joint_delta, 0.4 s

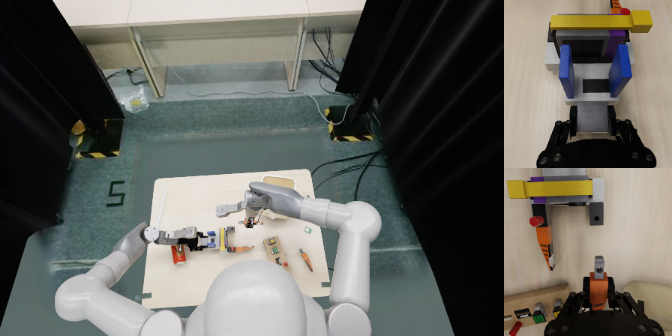R joints 88 18 -104 -86 46 57 44, 401 10 128, -2 17 -99, 100 -1 -3, 20. L joints -72 61 120 -78 -49 -24 -47, 351 212 27, 1 -77 -63, -100 -1 1, 36. Camera 48 -8 1299, 46 -1 -89, -6 -100 -2

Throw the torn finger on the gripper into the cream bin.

R610556487482530511558480 L498501500501499505502464
